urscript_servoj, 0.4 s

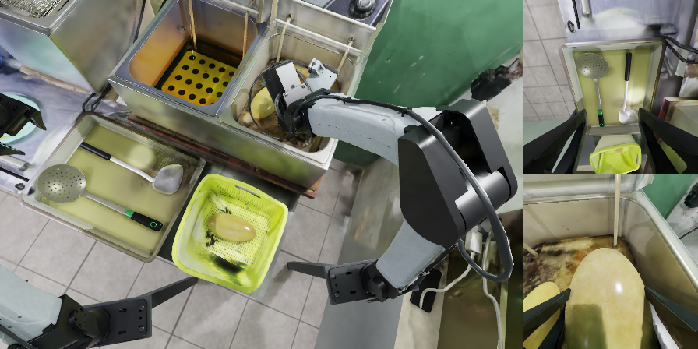R joints 24 114 70 -18 45 51, 447 -235 248, 59 -51 -63, -64 -76 2, 84. L joints 18 128 108 -69 -2 -39, 413 441 245, 0 3 -100, 84 -55 -1, 68. Camera 88 -12 801, 30 -11 -95, -14 -99 7
servoj([0.4144, 1.9876, 1.2200, -0.3141, 0.7798, 0.8963]) # right
rq_move(36) # right
servoj([0.3160, 2.2380, 1.8912, -1.2126, -0.0268, -0.6741]) # left
rq_move(79) # left

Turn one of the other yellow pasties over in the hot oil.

servoj([0.4224, 2.0585, 1.4640, -0.6847, 0.8213, 0.8932]) # right
rq_move(49) # right
rq_move(77) # left
